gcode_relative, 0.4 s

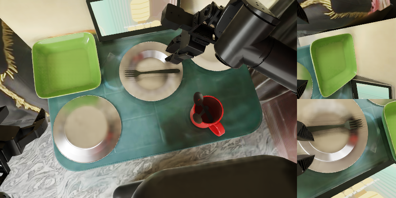R 469 -94 67, 11 44 -89, 94 -32 -4, 25. L 366 331 135, 78 -24 -59, -27 -96 3, 94. Camera 149 43 783, 26 -5 -96, -20 -98 0

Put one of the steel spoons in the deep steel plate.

T1 G91 G1 X30.4 Y-86.5 Z-7.3 A-0.2 B-2.3 C-16.1 S30.0
